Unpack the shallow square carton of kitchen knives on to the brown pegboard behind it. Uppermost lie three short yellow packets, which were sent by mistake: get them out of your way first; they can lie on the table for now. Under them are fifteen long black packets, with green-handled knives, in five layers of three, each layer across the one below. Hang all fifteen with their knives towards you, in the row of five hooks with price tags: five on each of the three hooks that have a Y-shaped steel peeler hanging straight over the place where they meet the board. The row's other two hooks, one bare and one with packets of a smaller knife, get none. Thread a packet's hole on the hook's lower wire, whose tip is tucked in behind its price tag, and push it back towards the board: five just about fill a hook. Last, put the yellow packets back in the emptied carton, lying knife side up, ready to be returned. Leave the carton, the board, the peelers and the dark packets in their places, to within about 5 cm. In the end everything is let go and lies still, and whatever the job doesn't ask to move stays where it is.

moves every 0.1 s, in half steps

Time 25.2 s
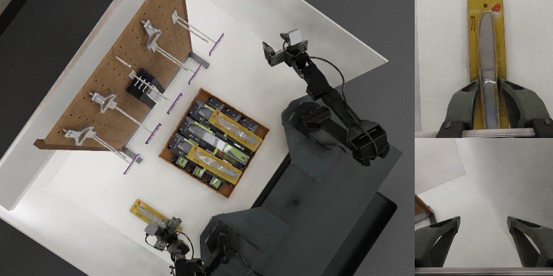C587 R561792356458556572411491456069 L451854172464591522554502584028

L509526499502496496490
L509520499502496496490
L511514498501496494490
L511510498
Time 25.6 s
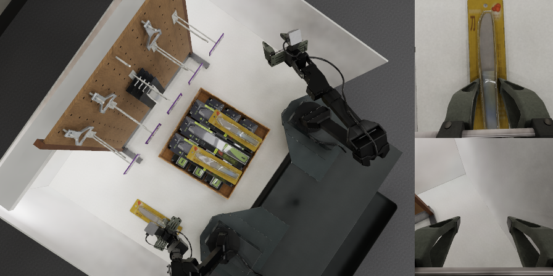C587 R561792356458556572411491456069 L451856172464591522554501584028

L513510498
L513510498
L513510498
L512508499
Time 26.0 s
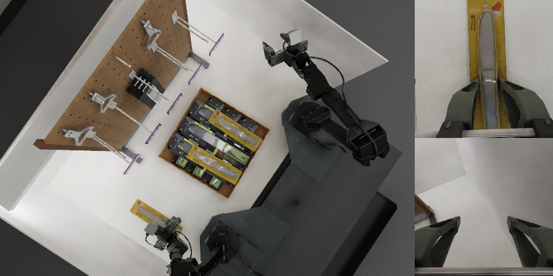C587 R561792356458556572411491456069 L451857172464591522554501584028

L511506498
L506504498
L506502498
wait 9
L500500500500500500516
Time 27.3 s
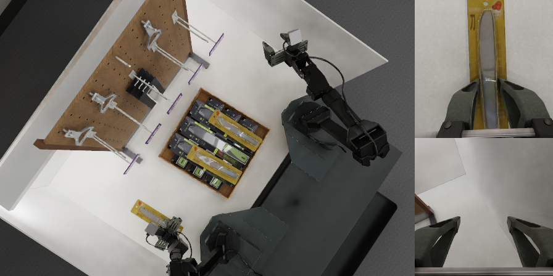C587 R561792356458556572411491456069 L452857172465591522553500585029

L500500500500500500516
L500500500500500500513
L494500502
L494500502
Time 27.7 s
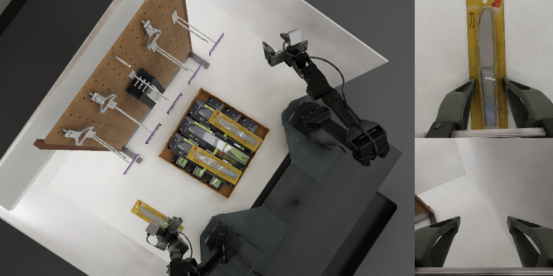C587 R561792356458556572411491456069 L453857172466591522553500585042

L494498502
L494500502
L496486501
L497472502
L498454508
L499442517498504504500
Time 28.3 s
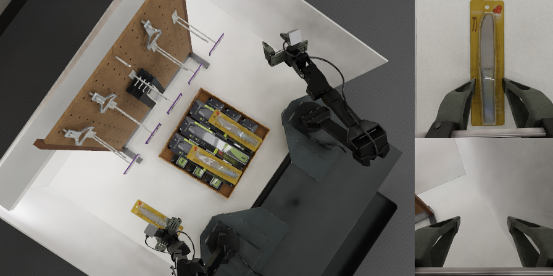C587 R561792356458556572411491456069 L453852172466591522550498587043

L514446539496508505500
L524456558496510505500
L533462572498508504500
L524474551
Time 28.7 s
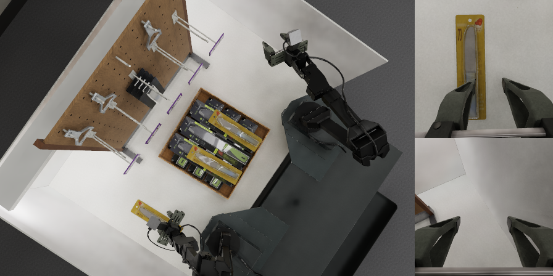C587 R561792356458556572411491456069 L457845182465591522552500585043

L526476547498502504500
L533474550
L542472568501500504500
L532480548
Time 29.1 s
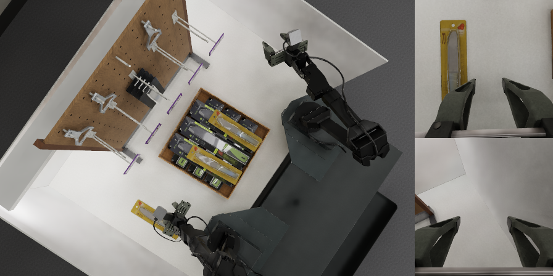C587 R561792356458556572411491456069 L462841191464591521552501585043

L534480545
L539478548499496503500
L549472563
L535480546
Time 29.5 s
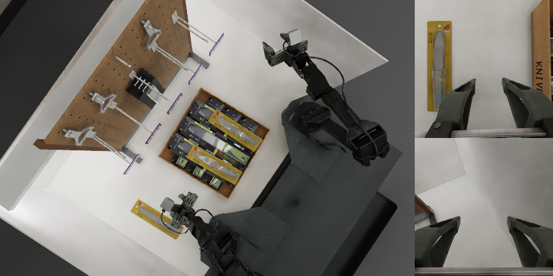C587 R561792356458556572411491456069 L470838200463591520551502586043

L535480542499500503500
L539476548
L547468565502500503500
L533474553
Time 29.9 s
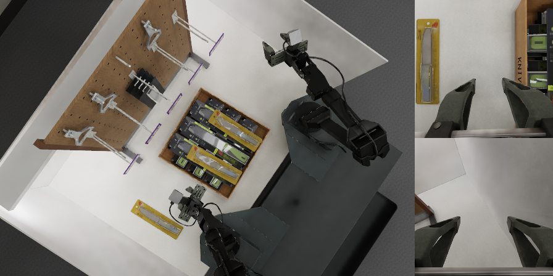C587 R561792356458556572411491456069 L478835207462590519550503587043

L533474550
L541474555
L552470564503500501500
L538476550
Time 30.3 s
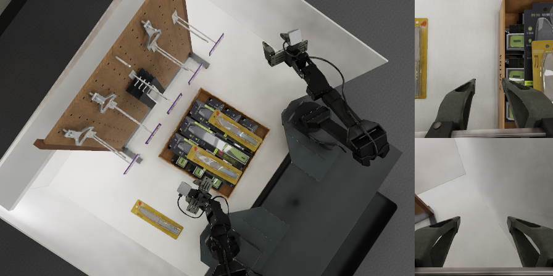C587 R561792356458556572411491456069 L485831215462590519549502587043

L540480546
L549482549
L565482558500502500500
L549486545
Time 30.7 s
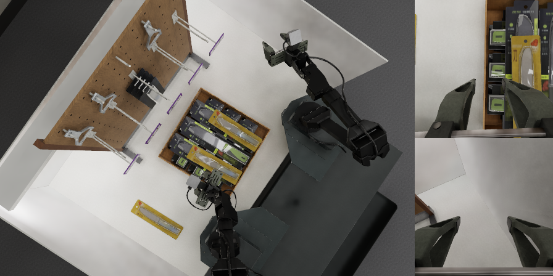C587 R561792356458556572411491456069 L494829222462590519548501588043

L548490540
L556492542500500500500
L564492546
L554494538
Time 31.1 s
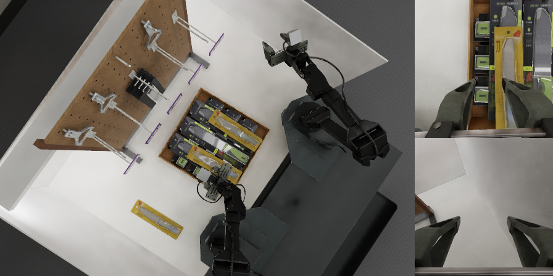C587 R561792356458556572411491456069 L504828227462591519548502588043

L541502530500502500500
L533508524
L530510523
L524508522
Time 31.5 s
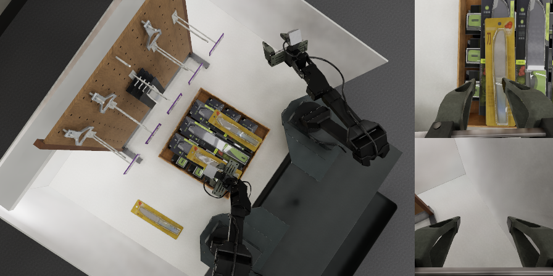C587 R561792356458556572411491456069 L509831230463591518547502588043

L520504520
L517504518
L517502518
L517502518
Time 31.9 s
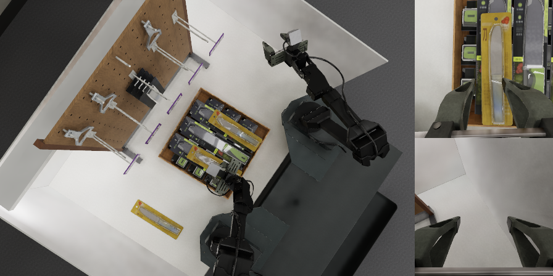C587 R561792356458556572411491456069 L511832231462591518547503588043

L517504518
L514500517
L509496513
L506494513
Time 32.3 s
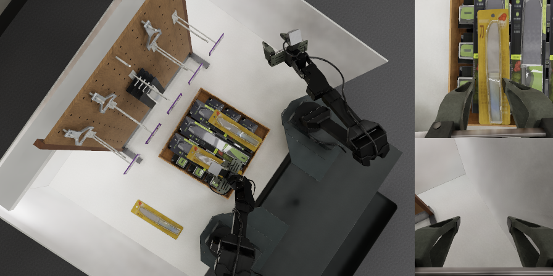C587 R561792356458556572411491456069 L513833232462591518548502588043

L505494511
L505494511
L503494512
L504496509
L501498504
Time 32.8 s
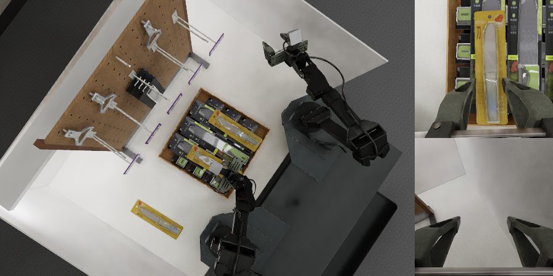C587 R561792356458556572411491456069 L513833233462591519548502588043

hold
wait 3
L504514502503500498500
L507528503509498496500
L508536502509500496500
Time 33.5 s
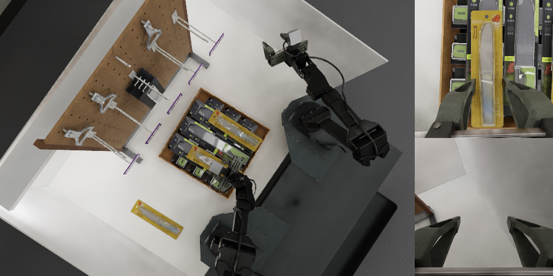C587 R561792356458556572411491456069 L514835235463590523547497588043

L508538497506502498500
L504534495
L502530492
L501518490
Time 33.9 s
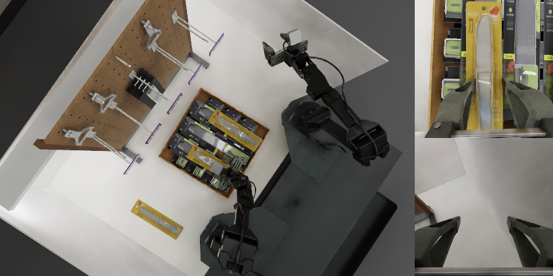C587 R561792356458556572411491456069 L515840236464590525547494588043

L498510489
L498506489
L499506488
L499506488
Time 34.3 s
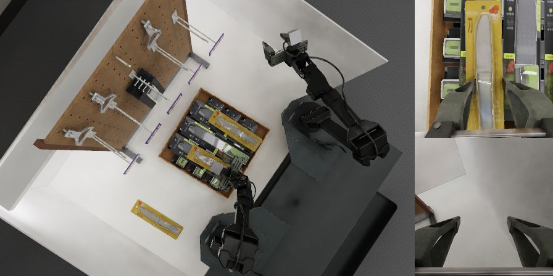C587 R561792356458556572411491456069 L515840236464590526548494588043

L499504488
L499504491
L499502491
L498502494500500500460
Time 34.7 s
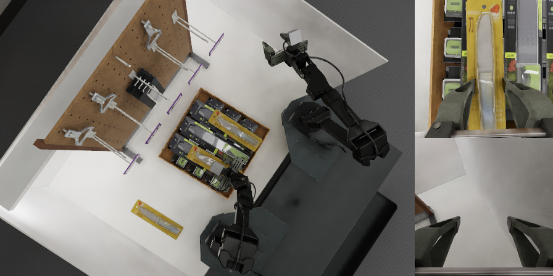C587 R561792356458556572411491456069 L515841235464590525548495588036

L498502494500500500460
L503500501502500499471
L503500501502500499472
L502500503502500499472
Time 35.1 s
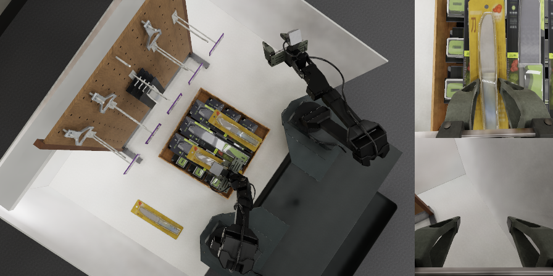C587 R561792356458556572411491456069 L515841234463590525548495588028

hold
L504482502
L504466502
L502442503
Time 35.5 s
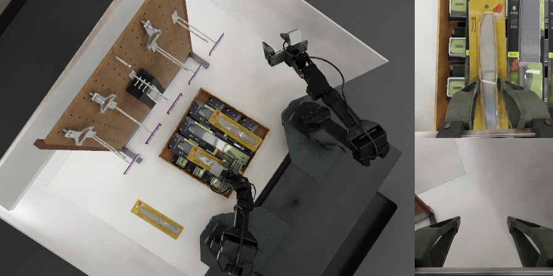C587 R561792356458556572411491456069 L515838233464590524548496588028

L500424507
L502442511
L503464515
L504482517
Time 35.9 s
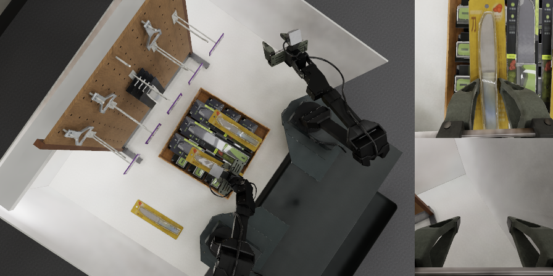C587 R561792356458556572411491456069 L514832232463590523547497588028

L505484518
L504486517
L505486518
L503488515
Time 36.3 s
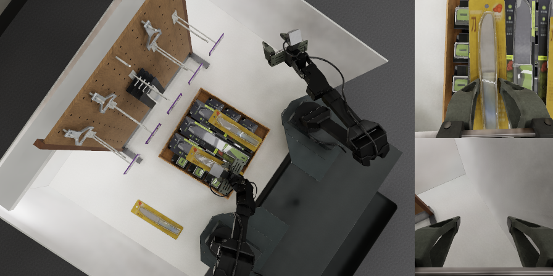C587 R561792356458556572411491456069 L515830233464590524547495588028

L501494509
L501496504
hold
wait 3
L472492497505500504490
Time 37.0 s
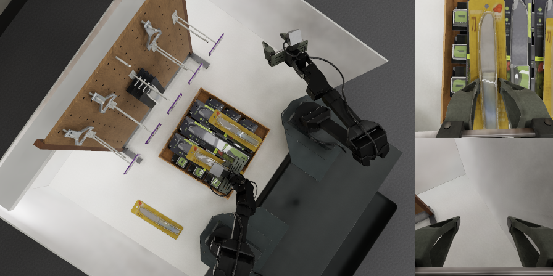C587 R561792356458556572411491456069 L515829235464589526548494587028

L442486493509500506490
L417488483513498508490
L410492476514498510490
L412494472514498510490
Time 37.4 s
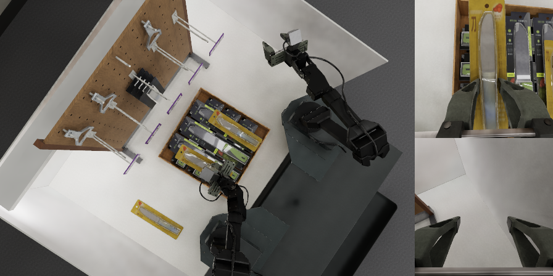C587 R561792356458556572411491456069 L502826234460585534549489586028

L440498478509498506490
L442500471509498506490
L436500465512500507490
L422500458513500508490
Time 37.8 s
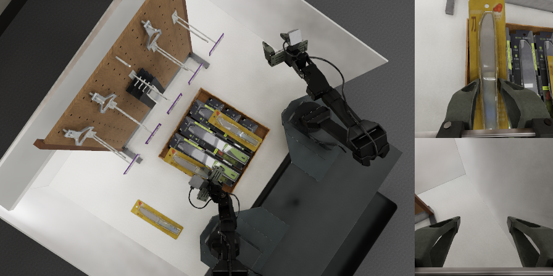C587 R561792356458556572411491456069 L491824230456580542550483585028

L444504465507500507490
L451510458503500505490
L450512449503504505490
L452514450502500503490
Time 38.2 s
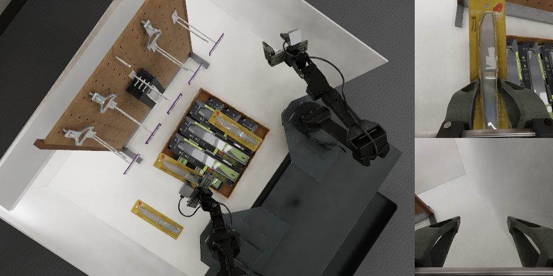C587 R561792356458556572411491456069 L481824225454575547551480583028

L455522446497500502490
L458530439491502501490
L454540427484500498490
L456546423479500497490
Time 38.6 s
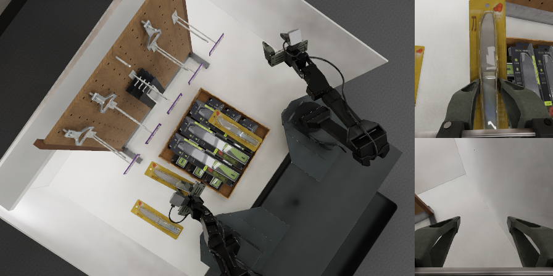C587 R561792356458556572411491456069 L473827216453576545551482584028

L474542443482500498490
L479546442478500495490
L478552438474500493490
L476546439478496493490
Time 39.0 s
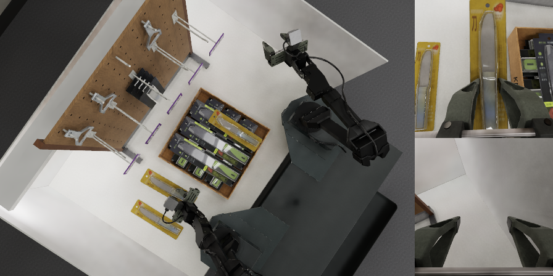C587 R561792356458556572411491456069 L467833207454581536551491585028

L480550437480498492490
L481556436478500488490
L482556437479502490490
L489558443481502489490
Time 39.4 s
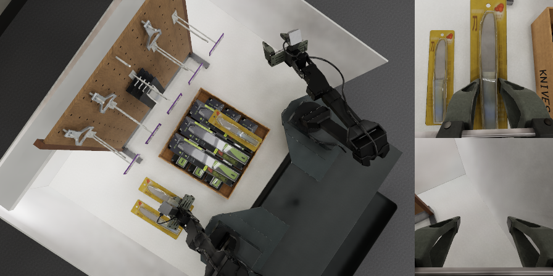C587 R561792356458556572411491456069 L464841197458587527552499586028

L496558450484502487490
L499554455488502486490
L500538467493500490490
L502536477496498493490
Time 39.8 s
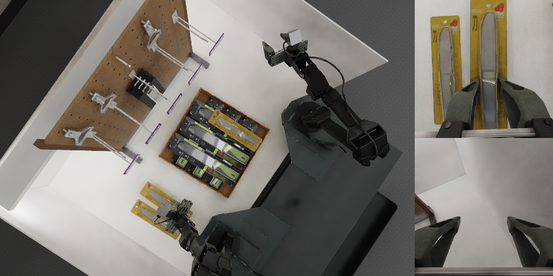C587 R561792356458556572411491456069 L463848191463590522554501584028

L506536487498498494490
L505536489498496494490
L507530488499496496490
L505524489
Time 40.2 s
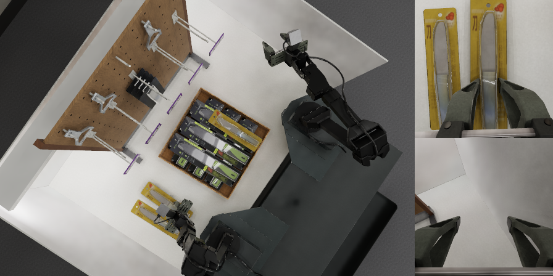C587 R561792356458556572411491456069 L463853191465591522555501584028

L505522489498494497490
L507524488498496497490
L508524490
L507522493
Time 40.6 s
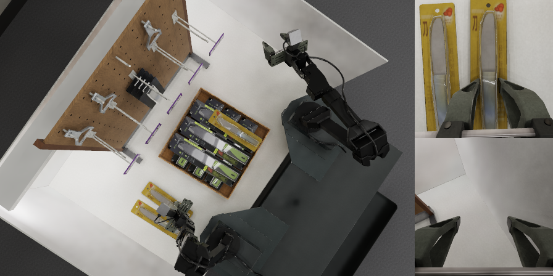C587 R561792356458556572411491456069 L463856191465591522555501583028

L506516491499494496490
L506510491499494496490
L508506490
L508506490
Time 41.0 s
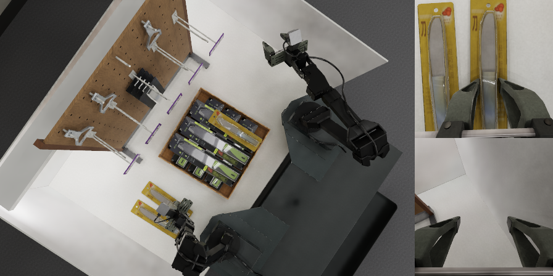C587 R561792356458556572411491456069 L463856191465591522555501583028

L509508489499494496490
L509506489499494496490
L509506492
L509504492
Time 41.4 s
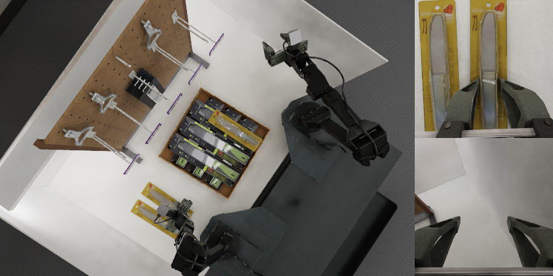C587 R561792356458556572411491456069 L463857190465591522554500584028

L507504496
L505502497
L503502498
L505502497
L503500498
L503500498
hold
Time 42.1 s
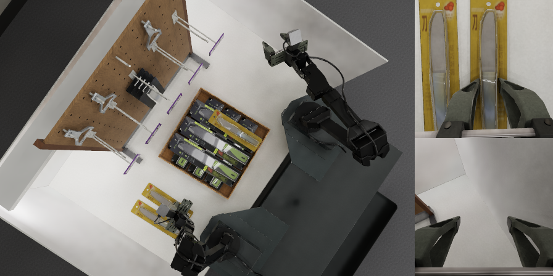C587 R561792356458556572411491456069 L463857190466591521553500585028

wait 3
L500500500500502500516
L500500500501502502515
L500500500501500502513
hold
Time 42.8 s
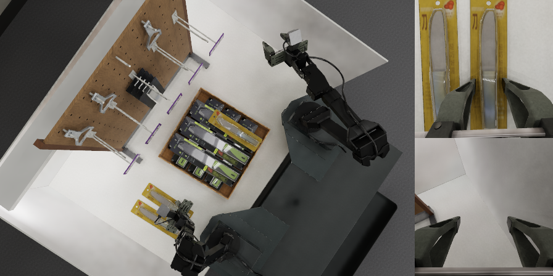C587 R561792356458556572411491456069 L463857189466591521553500585042

hold
hold
hold
L501476502
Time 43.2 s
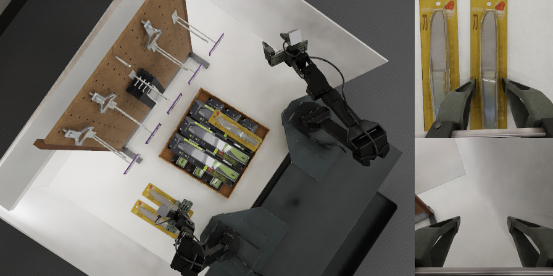C587 R561792356458556572411491456069 L463857190465591522553500585042

L499452503
L493428526501502502500
L486416552503506505500
L494416585503510505500
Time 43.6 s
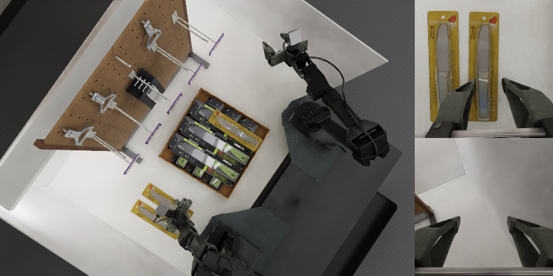C587 R561792356458556572411491456069 L463846194466591522552499585042

L496418603503510505500
L510434602504508502500
L515448591503504501500
L519456583
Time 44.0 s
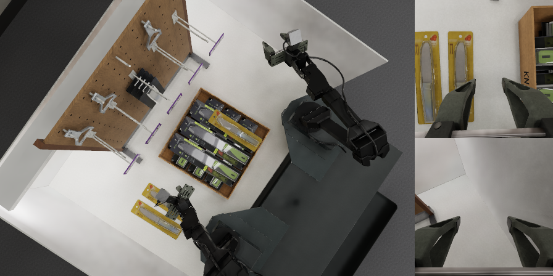C587 R561792356458556572411491456069 L467837209468592523554498584042

L511468560
L515472559501504502500
L523474564501500497500
L536474579501502497500
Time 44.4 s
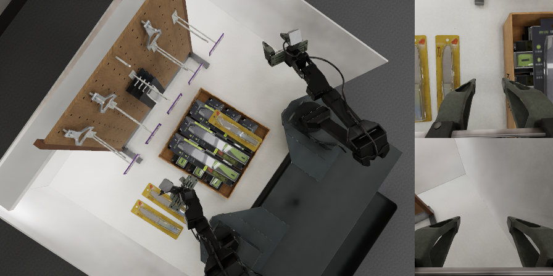C587 R561792356458556572411491456069 L471834218469592522554498584042

L525482560
L530486557499502498500
L535488561497500499500
L550488575496502498500
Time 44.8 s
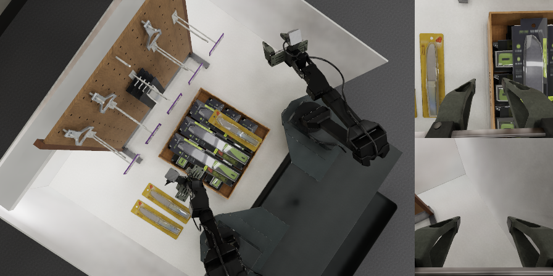C587 R561792356458556572411491456069 L478832227471593520553498585042

L535490556
L534490554
L541490559500500500500
L555490569498502501500
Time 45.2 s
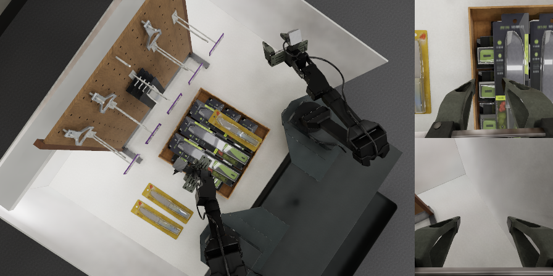C587 R561792356458556572411491456069 L486832235472594518553500585042

L541490555
L541490552
L546490556499500503500
L560490566
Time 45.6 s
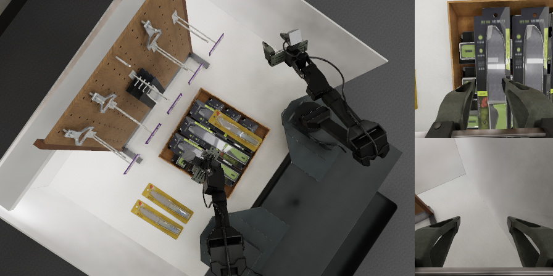C587 R561792356458556572411491456069 L494833243471594516553501585042

L545490550
L546488548
L550488553505500504500
L567486561503502505500
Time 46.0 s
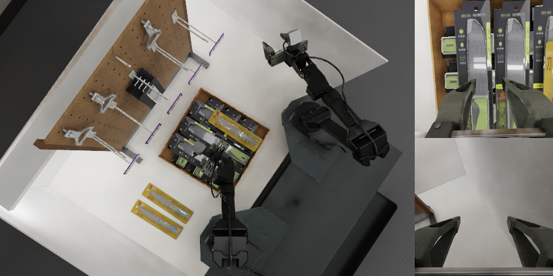C587 R561792356458556572411491456069 L503833250470594516553502585042

L549486549505504504500
L550486546505502504500
L554484548507500503500
L570482555508502504500
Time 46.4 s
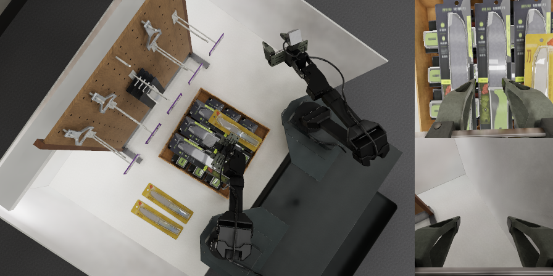C587 R561792356458556572411491456069 L512832256469593517553502585042

L556482545507502503500
L556482542508502502500
L558480543511500502500
L564480546511500502500
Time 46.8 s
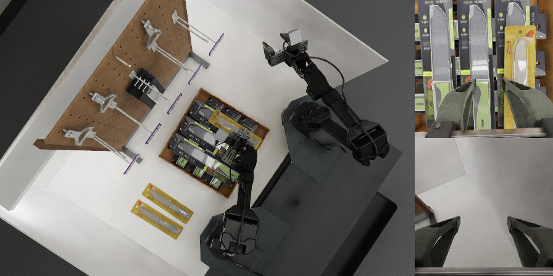C587 R561792356458556572411491456069 L521832262468592520553500585042

L558480541508502502500
L548484536508502502500
L538488532510500501500
L535490527510500501500
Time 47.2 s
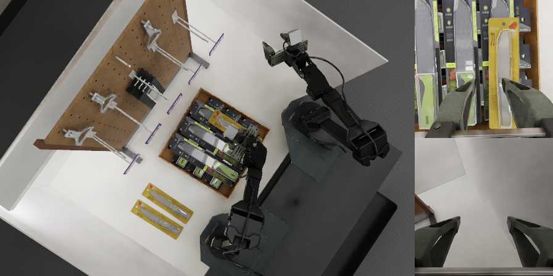C587 R561792356458556572411491456069 L529832266467592523553498585042

L529488526507502500500
L525486524507502500500
L523486523507502500500
L522486522507500500500
